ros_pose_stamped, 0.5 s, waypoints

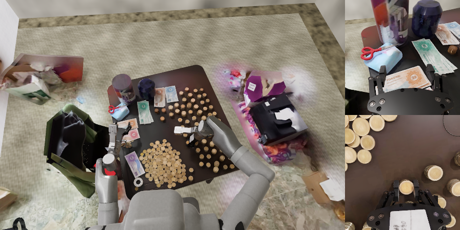R 472 -152 22, 7 33 -94, 98 -19 1, 24. L 573 229 110, 96 -13 -24, -14 -99 0, 70. Camera 18 -40 1238, 47 -2 -88, -5 -100 -1
right_pose: {position: {x: 0.4716, y: -0.1519, z: 0.0219}, orientation: {x: -0.760, y: -0.627, z: -0.134, w: 0.107}}
right_gripper: {position: 0.0244}
left_pose: {position: {x: 0.5727, y: 0.2290, z: 0.1105}, orientation: {x: 0.787, y: -0.053, z: 0.614, w: 0.043}}
left_gripper: {position: 0.0698}

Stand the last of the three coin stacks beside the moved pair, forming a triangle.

right_pose: {position: {x: 0.4715, y: -0.1528, z: 0.0546}, orientation: {x: -0.760, y: -0.627, z: -0.134, w: 0.107}}
right_gripper: {position: 0.0112}
